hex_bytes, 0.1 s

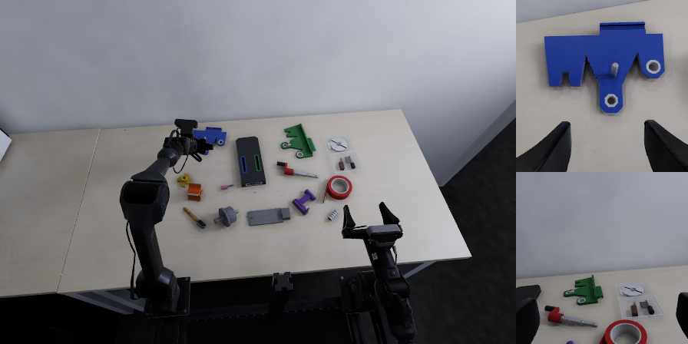R 298 762 362, -11 2 99, 99 6 10, 100. L -247 888 694, 5 78 62, 100 1 -9, 54. Camera 1005, -1 84 54, 100 1 0

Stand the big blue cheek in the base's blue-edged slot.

8008008008008008000007CB8038DA8017E180B755
